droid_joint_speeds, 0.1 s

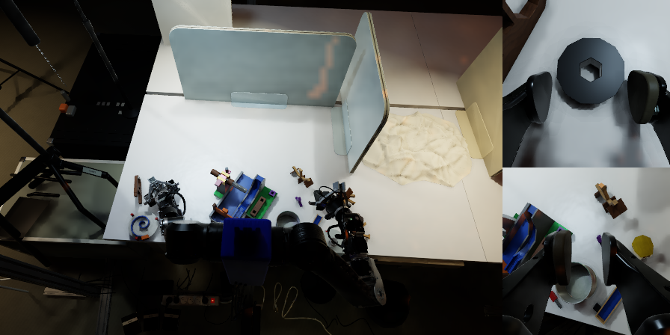R joints -27 45 20 115 67 2 -37, 267 -264 241, 76 30 -58, 11 -94 -34, 28. L joints -29 -21 -6 19 -28 6 4, 361 415 15, 56 44 -70, 62 -78 0, 72. Camera -200 -13 1278, 48 1 -88, 4 -100 1

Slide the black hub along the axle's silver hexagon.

[0.00, 0.00, 0.00, 0.00, 0.00, 0.00, 0.00, 0.67, -0.01, 0.00, 0.01, -0.01, 0.00, 0.00, -0.01, 0.48]
